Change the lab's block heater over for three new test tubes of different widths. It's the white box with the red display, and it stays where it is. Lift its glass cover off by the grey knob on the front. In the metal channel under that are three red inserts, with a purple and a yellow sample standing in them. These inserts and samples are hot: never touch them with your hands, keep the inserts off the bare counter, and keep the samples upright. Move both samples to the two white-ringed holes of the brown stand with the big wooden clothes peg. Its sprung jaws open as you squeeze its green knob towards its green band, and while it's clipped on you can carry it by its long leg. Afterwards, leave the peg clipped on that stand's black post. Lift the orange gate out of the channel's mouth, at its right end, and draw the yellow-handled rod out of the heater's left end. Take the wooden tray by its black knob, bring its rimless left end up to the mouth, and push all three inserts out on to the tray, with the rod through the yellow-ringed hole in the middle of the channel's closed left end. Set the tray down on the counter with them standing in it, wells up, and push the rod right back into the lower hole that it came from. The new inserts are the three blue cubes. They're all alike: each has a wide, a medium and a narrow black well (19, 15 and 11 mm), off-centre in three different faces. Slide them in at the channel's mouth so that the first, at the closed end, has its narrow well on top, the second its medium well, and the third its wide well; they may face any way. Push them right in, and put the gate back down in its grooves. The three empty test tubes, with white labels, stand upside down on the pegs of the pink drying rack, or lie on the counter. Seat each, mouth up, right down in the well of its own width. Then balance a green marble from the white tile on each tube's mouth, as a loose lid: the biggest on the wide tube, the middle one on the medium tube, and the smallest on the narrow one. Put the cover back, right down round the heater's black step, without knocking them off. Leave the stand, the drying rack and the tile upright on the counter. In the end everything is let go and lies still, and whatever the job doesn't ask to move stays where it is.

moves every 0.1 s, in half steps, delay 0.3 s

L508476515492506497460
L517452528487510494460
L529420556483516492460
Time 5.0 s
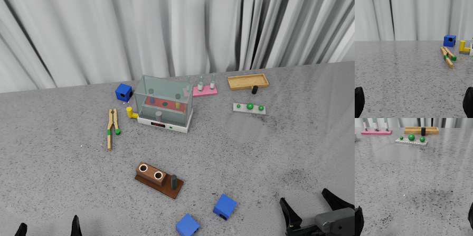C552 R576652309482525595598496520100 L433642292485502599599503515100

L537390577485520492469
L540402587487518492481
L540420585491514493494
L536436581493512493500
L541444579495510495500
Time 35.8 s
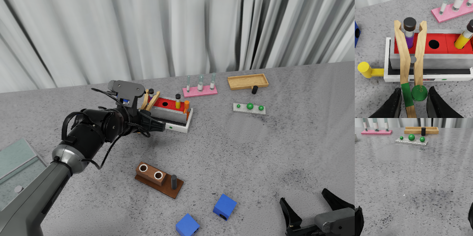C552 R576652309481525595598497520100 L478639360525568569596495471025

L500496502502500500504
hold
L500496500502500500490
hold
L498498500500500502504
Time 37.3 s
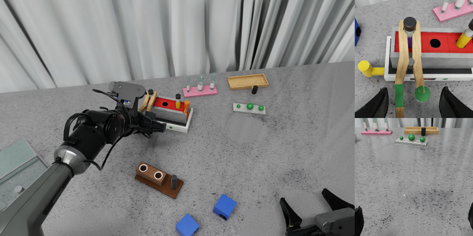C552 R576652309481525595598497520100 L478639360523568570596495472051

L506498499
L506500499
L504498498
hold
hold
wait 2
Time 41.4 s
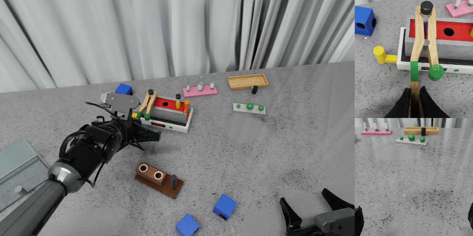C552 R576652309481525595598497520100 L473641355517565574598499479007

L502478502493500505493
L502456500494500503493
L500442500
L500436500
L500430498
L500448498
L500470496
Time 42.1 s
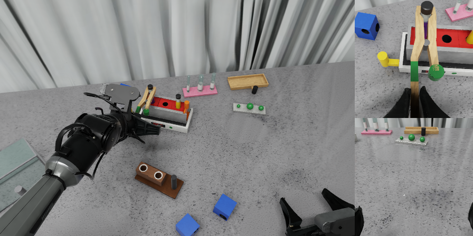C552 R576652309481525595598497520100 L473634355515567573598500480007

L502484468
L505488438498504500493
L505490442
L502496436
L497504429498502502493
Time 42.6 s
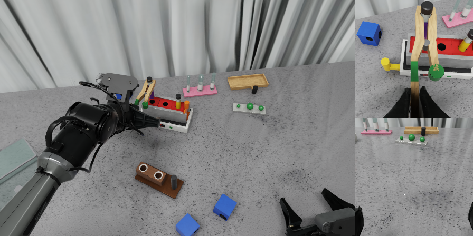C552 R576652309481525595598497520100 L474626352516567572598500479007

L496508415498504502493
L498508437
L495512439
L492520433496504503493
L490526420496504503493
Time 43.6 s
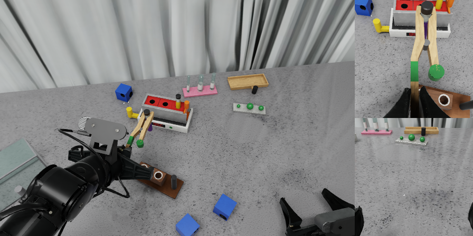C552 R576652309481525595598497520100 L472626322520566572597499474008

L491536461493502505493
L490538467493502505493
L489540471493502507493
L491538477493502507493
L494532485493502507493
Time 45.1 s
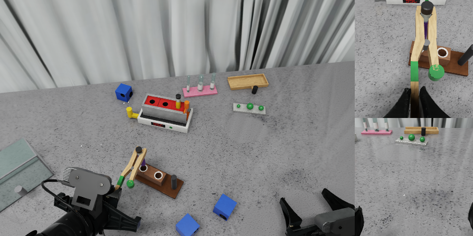C552 R576652309481525595598497520100 L468635305523565572596498471008

L499520506493500507493
L499520506493500505493
L499514506495500505493
L500508504
hold
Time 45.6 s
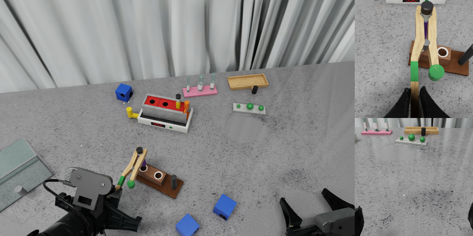C552 R576652309481525595598497520100 L468637305522567571596499471008

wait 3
L496504500
L494510499
L496514498
L498518498
L500516498
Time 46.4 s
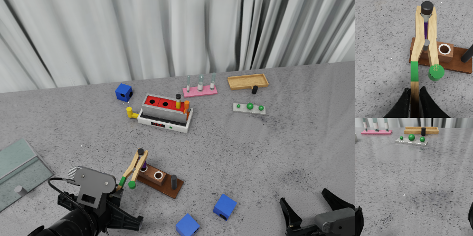C552 R576652309481525595598497520100 L468638305521568570596500471008

L502514498
L502516498
L502514500
L502516498
L502518498
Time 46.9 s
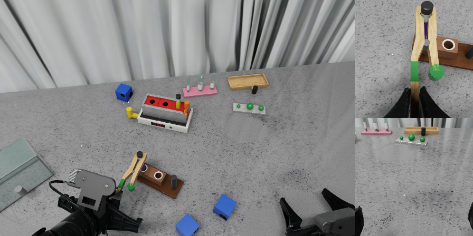C552 R576652308481525595598497520100 L467641305521568570596501471008

L500518498
L500520498
L500524498
L500522498
L500516498
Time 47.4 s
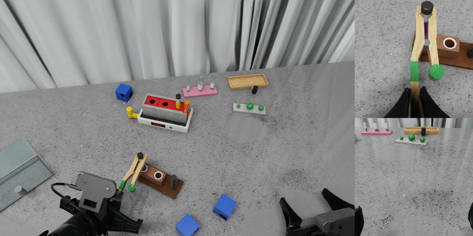C552 R576652308481525595598497520100 L467644305521567571596501471008

L500510498
L500508498
L500506498
L500506498
L500504498
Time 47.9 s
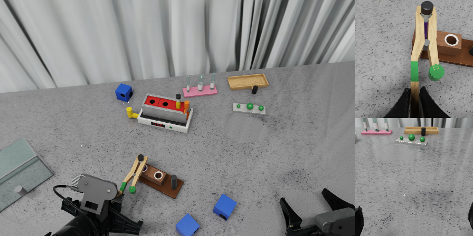C552 R576652308481525595598497520100 L467646305521567571596500471008

hold
hold
hold
L500502500500500500523
L500502500500500500523
L500500500500500500516
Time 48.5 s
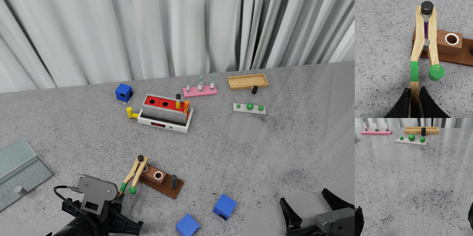C552 R576652308481525595598497520100 L467646305521567571596500471008

hold
hold
hold
hold
L506500501502500498524
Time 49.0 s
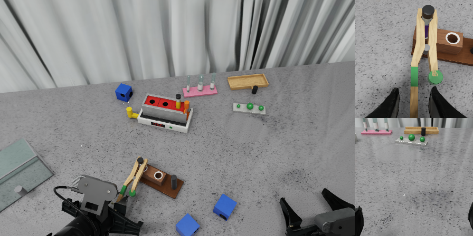C552 R576652308481525595598497520100 L467647305521568571596500471029

L512502503504502498524
L516502504504500498512
L517504506504500498500
L515504506504500498500
L510502503
hold
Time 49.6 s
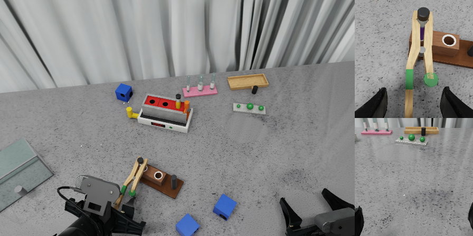C552 R576652308481525595598497520100 L469647306522566572596500471053

hold
hold
hold
hold
hold
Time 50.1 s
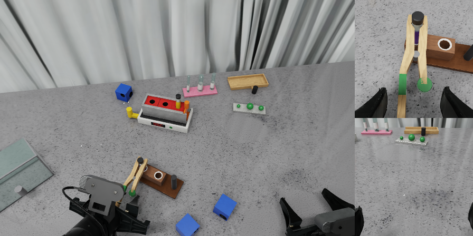C552 R576652308481525595598497520100 L471647306522565573596500471053

hold
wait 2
L502504504502500500500
L505506511504502498500
L508506513506502497500
L510504515507502495500
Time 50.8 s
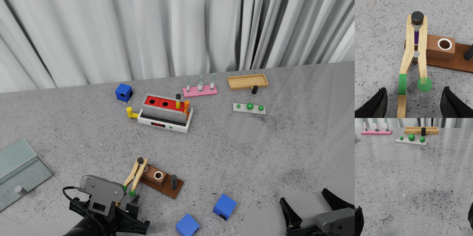C552 R576652309481525595598497520100 L471647306522565573596500471053

L508502517507500495500
L508502517507500495500
L505500513
L501498506
L498496504
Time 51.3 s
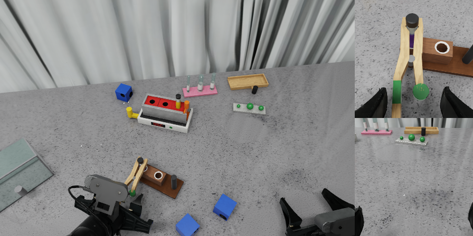C552 R576652308481525595598497520100 L473649309525562575595500469053

L496498502
L496498502
L496498502
L498496502
hold
hold
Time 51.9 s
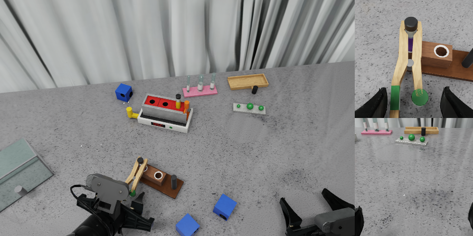C552 R576652309481525595598497520100 L473649310525560575595499469053

hold
L500498500500500500482
L500498500500500500482
L500498500500500500491
hold
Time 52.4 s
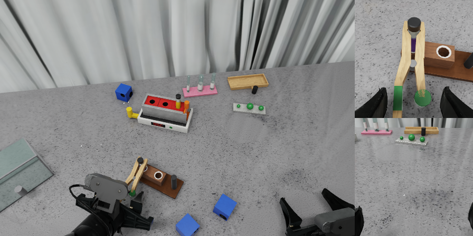C552 R576652309481525595598497520100 L473649310525560576595499469044

hold
hold
L494498503500500500482
L489498505500500500482
L492496503500500500489
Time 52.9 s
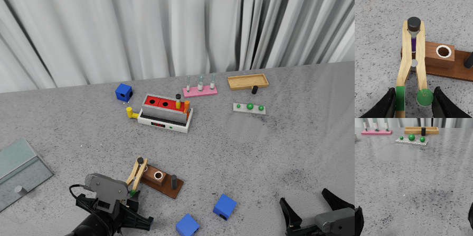C552 R576652309481525595598497520100 L473649310525561576595499469036

L500494502502502498493
L504494502502502498493
L506494503502502498493
L506494503
L506494503
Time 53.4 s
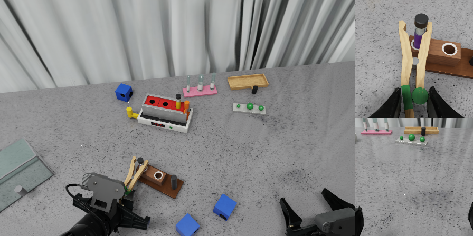C552 R576652308481525595598497520100 L471650310524562575595500470025

L506494503
L504494502
L502496502
hold
hold
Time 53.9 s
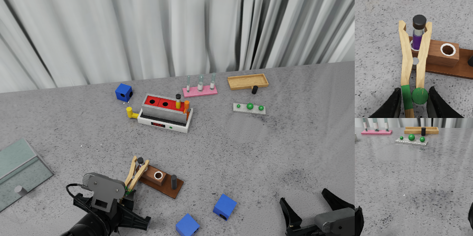C552 R576652309481525595598497520100 L471649310525561575595500469025

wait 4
L500478500
L500454500
L498440498
L495438495
L505434509496500503490
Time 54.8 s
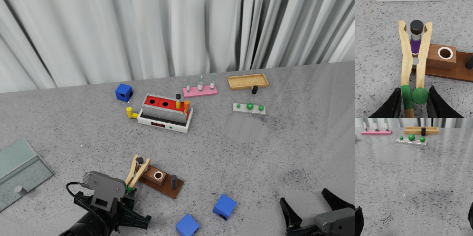C552 R576652308481525595598497520100 L472647310526560575595499468025

L515430524491502507490
L529440544489502507490
L533460556489502507490
L535472561489502505490
L536484567493500505490
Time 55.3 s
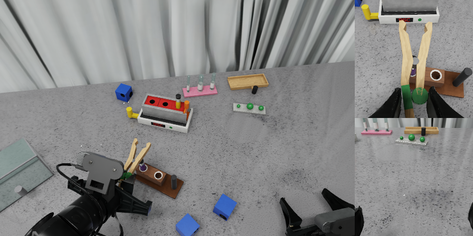C552 R576652308481525595598497520100 L474631314526561575595499468025

L538488569496500503504
L538492571
L535492573498500502490
L536492571
L532492566
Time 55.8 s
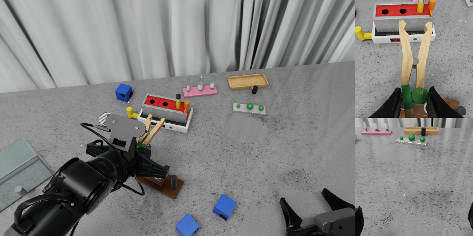C552 R576652308481525595598497520100 L483626330524566571595501467025

L521492543
L516488534
L514484530
L515482528
L511480522502500498504
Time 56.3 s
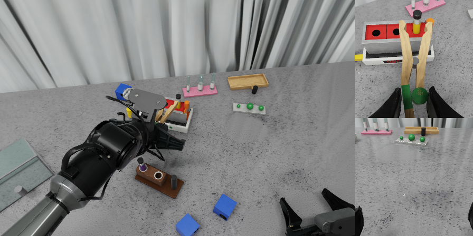C552 R576652308481525595598497520100 L489627342523568570595501467025

L508480515
L505478511502500496490
L503476508
L503476508
L505476507504500497504
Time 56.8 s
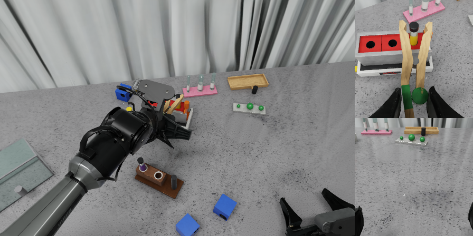C552 R576652308481525595598497520100 L493628349523569569594501467025

L503474506
L500474500504500498490
L497472496
L497472492504500497504
L495472491504500497500
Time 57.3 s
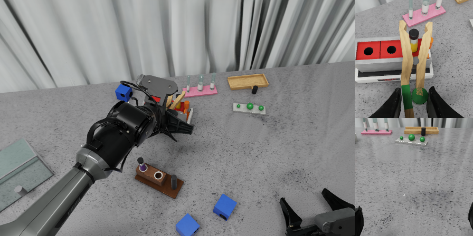C552 R576652308481525595598497520100 L494629353523569569594501467025

L495472491504500497490
L495472491504500497490
L497472492504500497504
L497476494
L498484496504500498490
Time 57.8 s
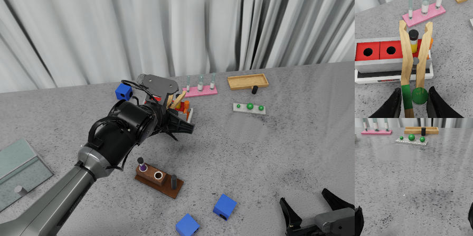C552 R576652308481525595598497520100 L494628353523569568594501467025

L500494498
L500500500500500500504
hold
L500504502500500500490
L500504500
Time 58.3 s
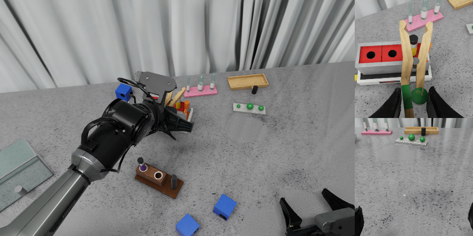C552 R576652308481525595598497520100 L494625352524567570594500467025

L500504500500500500504
L503516506
L504530515500500498490
L506542521
L505550523498500498504
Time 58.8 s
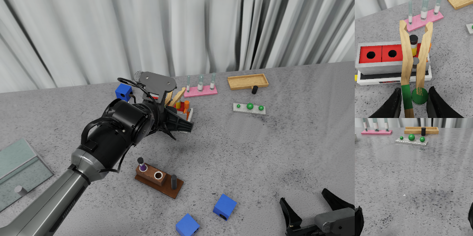C552 R576652308481525595598497520100 L494625352524567570594500467025

L506552519
L505546513496502498490
L505538509
L505526505498502498504
L504522502
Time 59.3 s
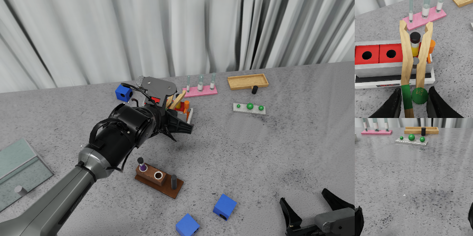C552 R576652308481525595598497520100 L494633355525567570594500467025

L504522502500500498490
L504524502
L502526502498500498504
L502526502
L502520500498500500490
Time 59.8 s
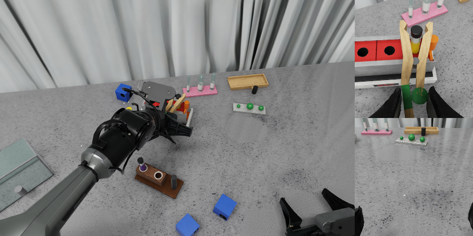C552 R576652308481525595598497520100 L495636356526567570594499466025

L502514500
L502510500498500500504
L502508500
L502508500500500500490
L502508500
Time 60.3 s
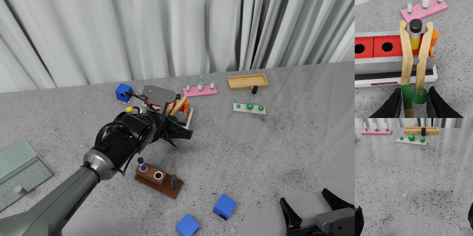C552 R576652308481525595598497520100 L495639356526567569594498466025

L500508500500498498504
L500506500
L500504500498500500490
hold
L498502500498500502504
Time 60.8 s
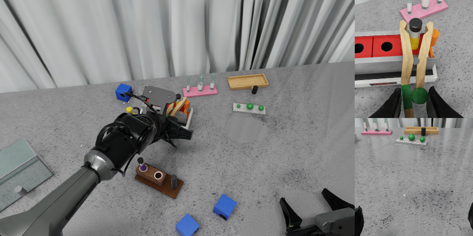C552 R576652308481525595598497520100 L495639356526567570594498466025

L502502498498500502514
L504502497
L506502497
L510494497
L510492497502500500514
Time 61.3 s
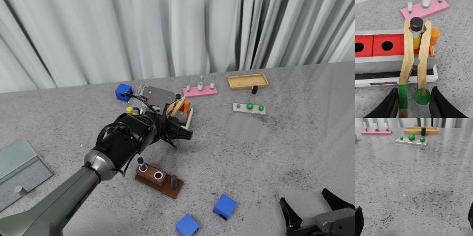C552 R576652308481525595598497520100 L495641356526568569594498467037

L508492499502502500514
L506492499502502498507
L506492499
L506492501
L504492500
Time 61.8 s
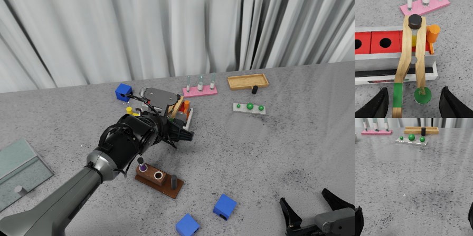C552 R576652308481525595598497520100 L495641356525568569594498467051

L504492500
L504494500
L504492500
L502494500
L502494500
L500496500
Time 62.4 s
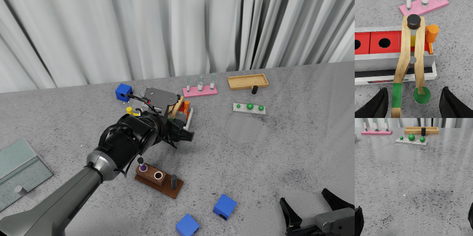C552 R576652308481525595598497520100 L496640356526567569594498466051

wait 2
L491498491502500500500
L484498482504500500500
L481504477504500502500
L480510479
L483514488502500504500
L481514492502500502478
L479514493502500502478
L474514495500498504489
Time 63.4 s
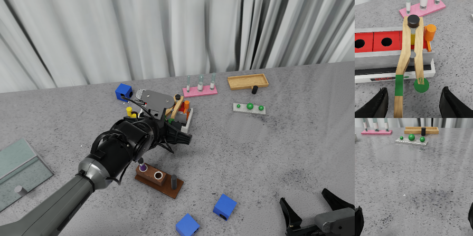C552 R576652308481525595598497520100 L494638352527565571594499465051

L474514497
L480516498
L486516498
L490516499
L492516499
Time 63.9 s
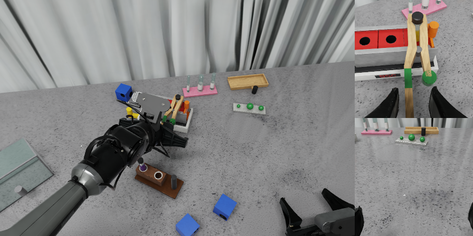C552 R576652308481525595598497520100 L491638351527564572594500465030

L492516499
L492516499
L494514499
L496510500
L498508500
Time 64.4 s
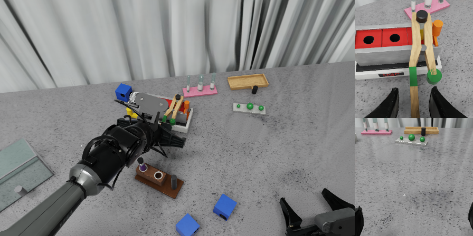C552 R576652308481525595598497520100 L491639351527564572594500465030

L500506500
hold
hold
hold
L500502500500500500470
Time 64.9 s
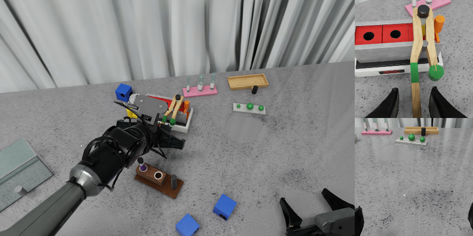C552 R576652308481525595598497520100 L490640351526565572594500465030

L500502500500500500470
L500502500500500500485
L500502500500500500493
L500502500500500500493
L500502500500500500493
hold
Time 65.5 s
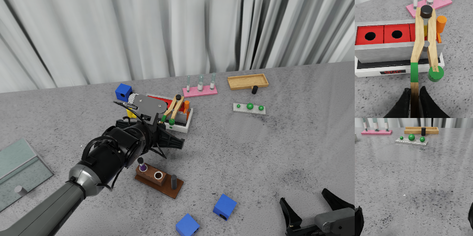C552 R576652308481525595598497520100 L490640351526564572594500466007

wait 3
L500488500496500502493
L500478502492500501493
L498456502494500501493
L498438500
L498422500
L498416500
L498434498
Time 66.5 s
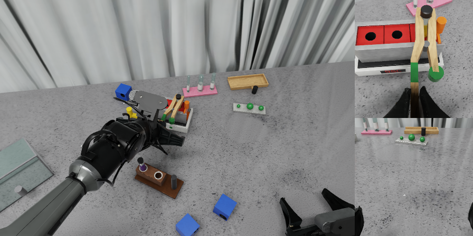C552 R576652308481525595598497520100 L490636351525567569594500466008

L498456498
L492474469502498500493
L485480440
L487480444
L485484438502498498493
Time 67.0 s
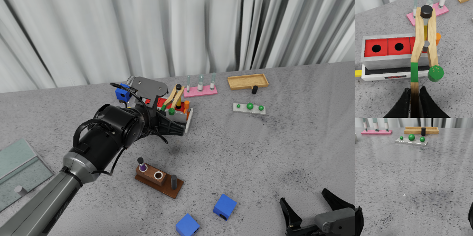C552 R576652308481525595598497520100 L490629351525568569594500466008

L484488430
L484492417502496500493
L489490442
L487492442
L482498433500496502493
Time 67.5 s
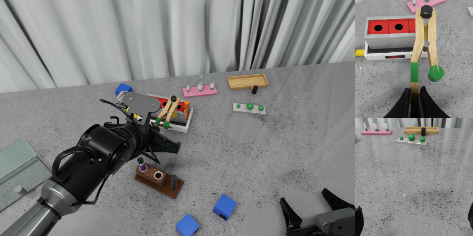C552 R576652308481525595598497520100 L487627338524568569595499467008

L478504419
L483504442
L481508441
L480514435500496504493
L477520425499494506493
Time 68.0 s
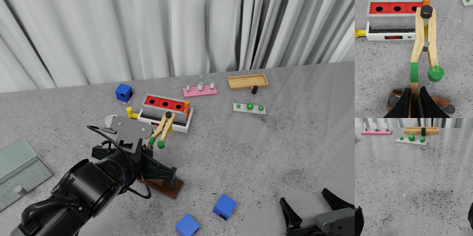C552 R576652308481525595598497520100 L484626323524567570595498469008

L480516447499494506493
L481524457499496508493
L482530464499496510493
L484534464499496510493
L483532472499496510493
